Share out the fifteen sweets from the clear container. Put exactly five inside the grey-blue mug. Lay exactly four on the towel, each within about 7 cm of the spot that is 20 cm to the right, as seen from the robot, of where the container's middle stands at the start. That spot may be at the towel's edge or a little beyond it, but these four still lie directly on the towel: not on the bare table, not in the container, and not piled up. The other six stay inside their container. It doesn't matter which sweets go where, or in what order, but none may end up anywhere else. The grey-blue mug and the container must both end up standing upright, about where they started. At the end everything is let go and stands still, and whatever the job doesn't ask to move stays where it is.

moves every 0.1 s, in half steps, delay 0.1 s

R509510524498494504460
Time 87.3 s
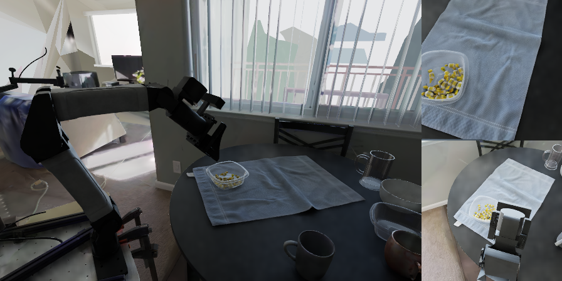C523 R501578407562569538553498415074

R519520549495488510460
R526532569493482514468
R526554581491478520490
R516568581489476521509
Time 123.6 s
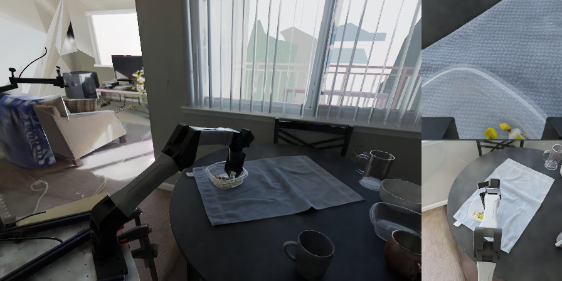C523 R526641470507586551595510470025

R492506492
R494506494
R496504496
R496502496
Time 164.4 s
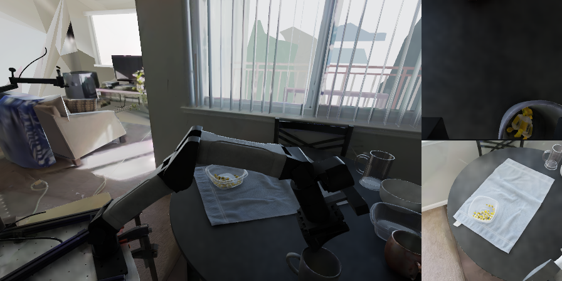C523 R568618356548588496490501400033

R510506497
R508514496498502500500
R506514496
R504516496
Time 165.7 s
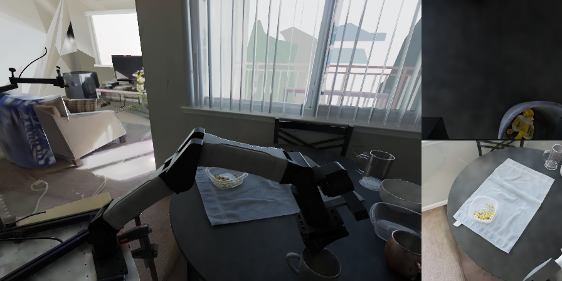C523 R568622356547588496489501401033

R506512498
R506500498
R508490498
R506488498
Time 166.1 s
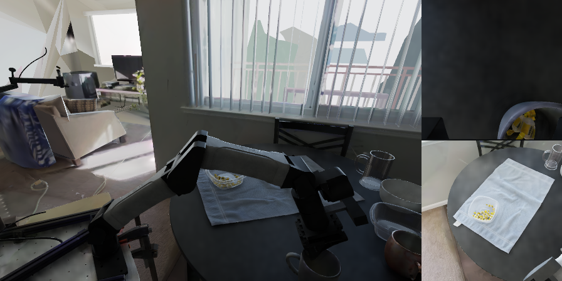C523 R568625356545589496489501401033

R504490498
hold
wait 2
R500498500500500500492
R500498500500500500492
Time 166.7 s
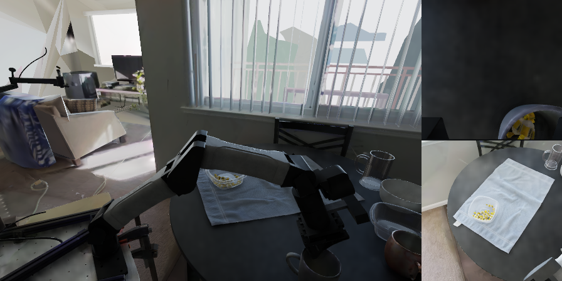C523 R568624356546589495489501401031

R500498500500500500483
R500498500500500500486
R500498500500500500488
R498500500500500502494
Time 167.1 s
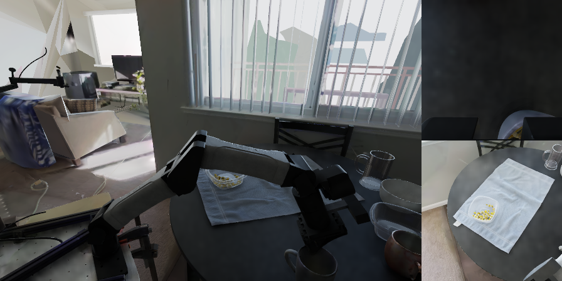C523 R568623355546588495489500401007

R498500500500500502495
R498500500500500502495
R500498506
R501496510
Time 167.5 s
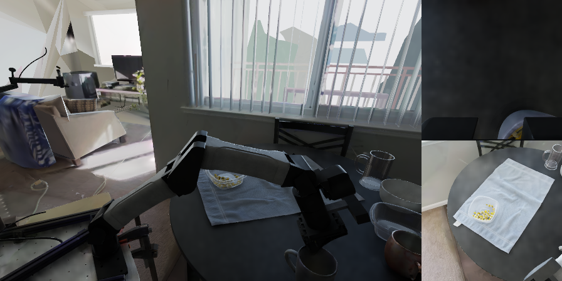C523 R569623355546589495489500401007

R503494520
R505492528
R505492522
R504492530
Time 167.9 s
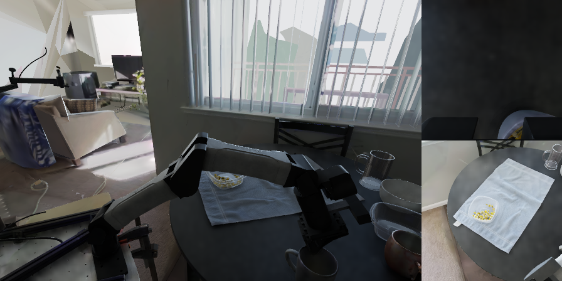C523 R569623355545589495488500401007

R504494534
R504494536
R504496534
R502498532
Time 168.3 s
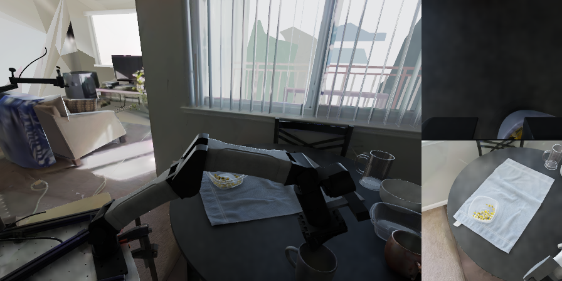C523 R570623358545589495489501401007

R503500528
R503500528
R503500524
R501500522
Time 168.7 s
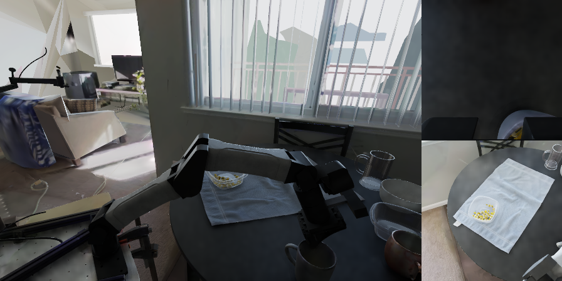C523 R570623360546589495489500401007

R499500520
R499500518
R499500518
R499500518
R499500518
R499500512
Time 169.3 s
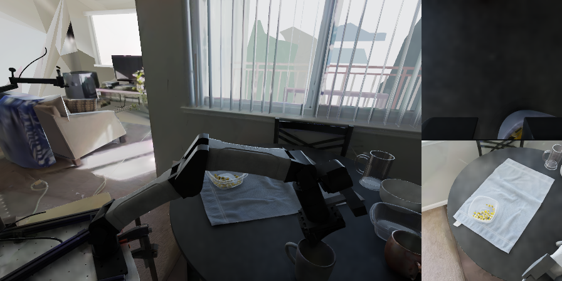C523 R570623361546589495488500401007

R500500506
hold
R498500494
R498500496
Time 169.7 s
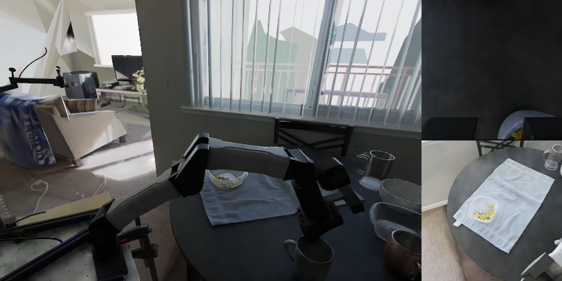C523 R570623363546589495489500401007

R498500496
R498500496
R498500496
R498500496
R498500496
R498500496
hold
R498500498500500500522
R498500500500500500522
R498500500500500500520
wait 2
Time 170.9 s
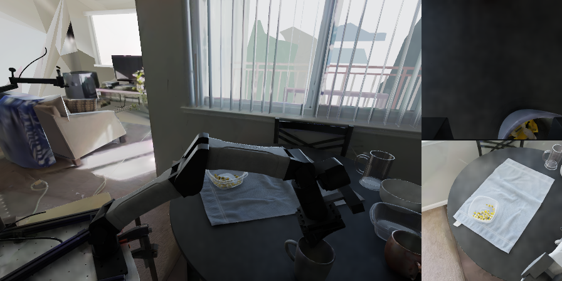C523 R570623363546589495489500401029

hold
R506450500501500488500
R512400501501500478500
R511358513502498470500
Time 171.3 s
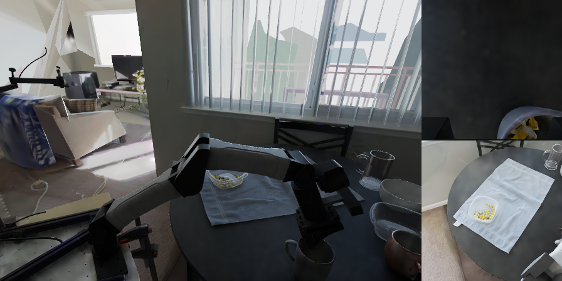C523 R569625363544590495489500401029

R513318525502498460500
R511346521502498466500
R502394546501496476500
R494450570503492490500
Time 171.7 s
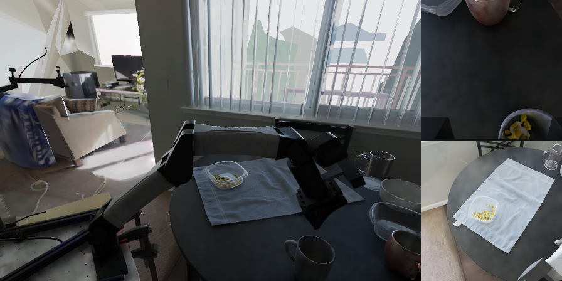C523 R571605364557582496489502401029

R485490589502490500500
R479502599502490504500
R471506595502492504491
R469502587502494504491
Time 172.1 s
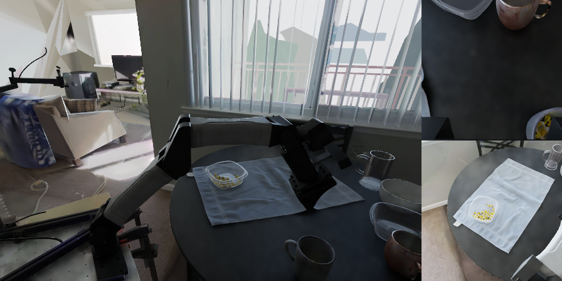C523 R569603378558582500495503400025

R468498580502494504500
R474482579502494498500
R470482579502494500500
R464484580500494500500
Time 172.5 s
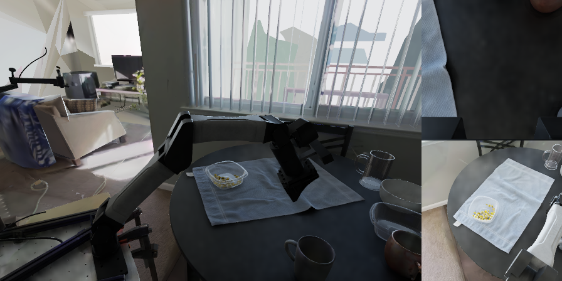C523 R564607391553584503500504400019

R460482582500494500500
R456484580500494502500
R454482578502494500500
R452480574502494500500
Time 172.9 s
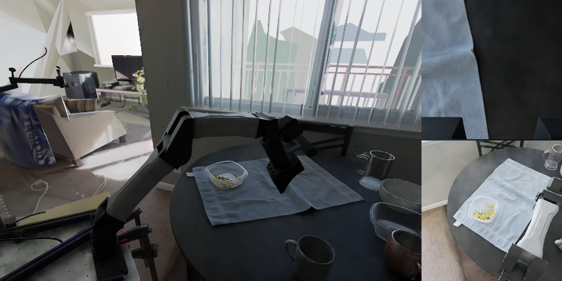C523 R559610405551586506505504400019

R448482569500494502500
R452478572500494500500
R448478571500494500500
R442482569500494502500
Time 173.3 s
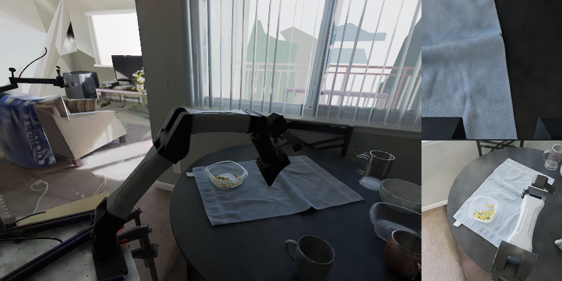C523 R552611417549587508510504401019

R437484565500494502500
R437482563500494502500
R435480561500494502500
R437476563500494500500
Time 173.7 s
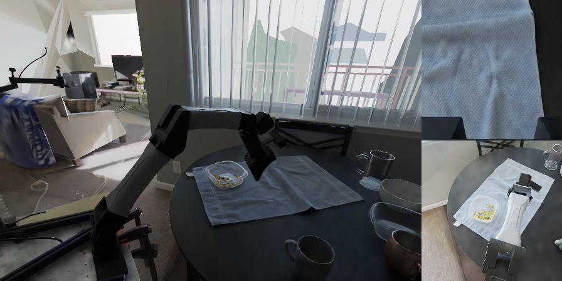C523 R543614429545589509515503401019

R433478561498494500500
R431480556498494500500
R427482552498492502500
R425482550498492502500
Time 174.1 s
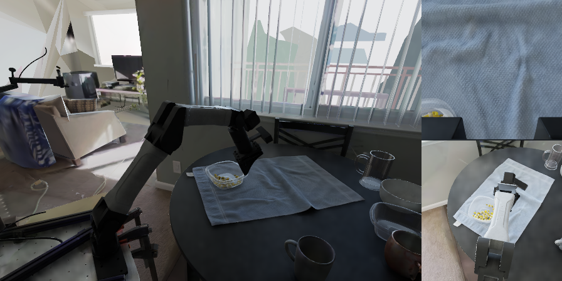C523 R533615440544589511520502402019

R427482548498494502500
R423482546498494502500
R422482544498494502500
R420482540496494502500
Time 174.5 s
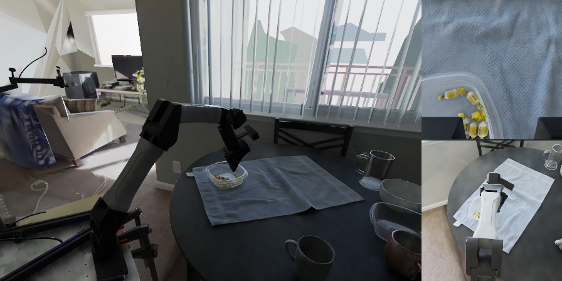C523 R522617449541590512525501403019

R445478523
R449476519498496500500
R453478514
R451480511498498500500
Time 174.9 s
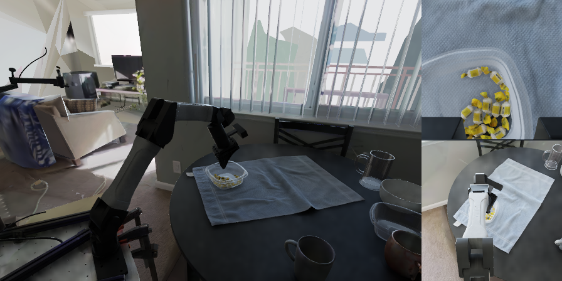C523 R513618456540591512529500404019

R459476510
R461474510500496498500
R468474506
R472474505500498498500
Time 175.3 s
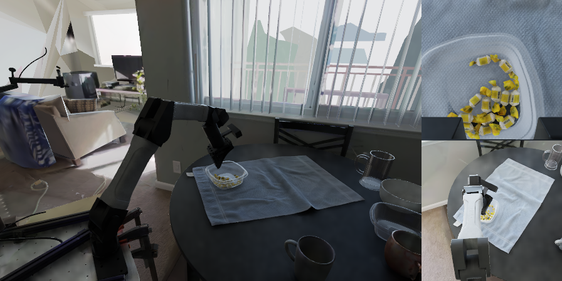C523 R507619458539591512531499405019

R476472509
R478472509500498496500
R476474507
R476474505500498498500
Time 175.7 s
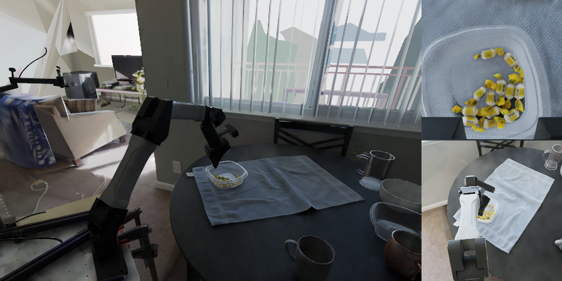C523 R504619459539591512532499405019

R478476503
R484474501
R486474497
R488474495
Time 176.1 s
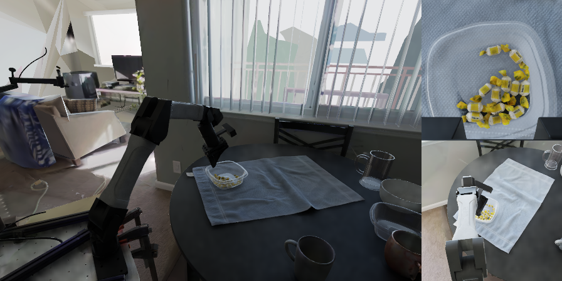C523 R503620461539591512532499405019

R490474495
R488474495
R490474495
R490476495
R494482498
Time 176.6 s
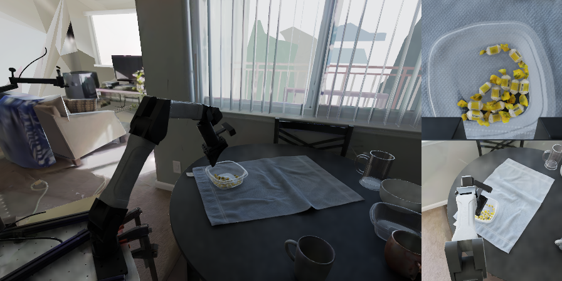C523 R502618460539591512532499405019

R496492498
hold
R500506498
R502506500
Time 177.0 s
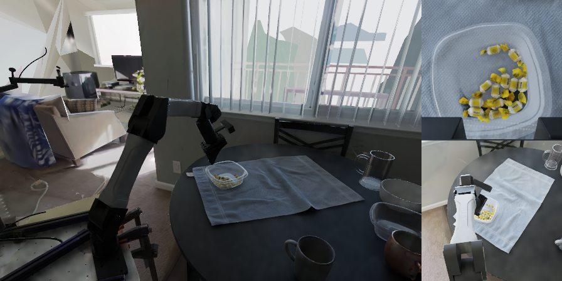C523 R501616460540591512532499405019

R502504502
R502504502
R502504500
R502504500
R502504502
R502504502
R500504502
R513510515504514498507
R527516527506530496507
R538524540510544495500
R544536544512552493500
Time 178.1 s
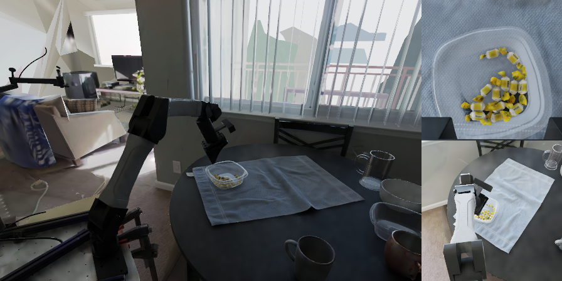C523 R503614462542590512525501403026

R540552534510554497500
R536556530508556496500
R538554530510556495500
R539552528512556493500
